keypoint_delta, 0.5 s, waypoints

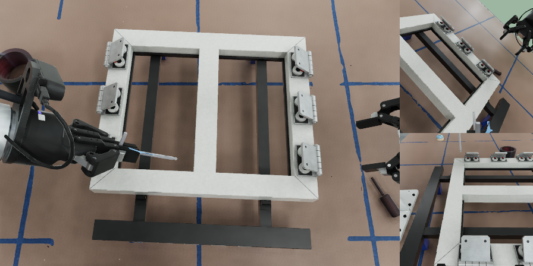R 298 570 192, -74 67 3, 4 0 100, 76. L -105 519 162, 78 63 5, 47 -53 -71, 5. Camera 798, 1 94 35, 100 -1 0

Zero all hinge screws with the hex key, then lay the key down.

R500500500501501505500501496 L420603492515472497537444501
